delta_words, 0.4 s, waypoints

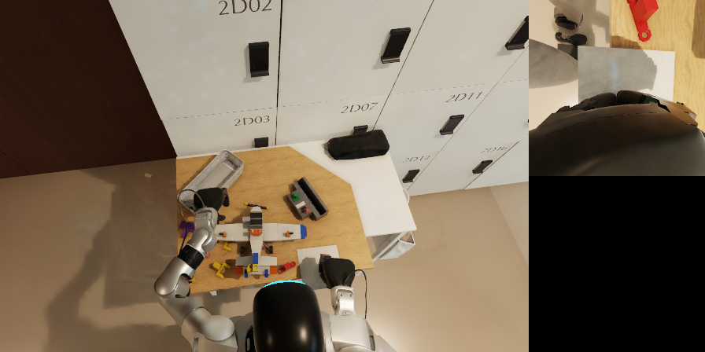R 173 1067 234, -36 92 14, -13 -20 97, 0, tips -27 81 126, -24 86 121, -56 43 54. L -128 991 406, 25 97 1, 11 -4 99, 29, tips 7 66 130, 4 100 132, 43 42 58. Camera 1115, 0 88 47, 100 0 0

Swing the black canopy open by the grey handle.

R right 0t500500500i500501500 L right 54 up 20 near 24 tipnear 4 ccw 6 tipright 26 open 6t500501500i500499500
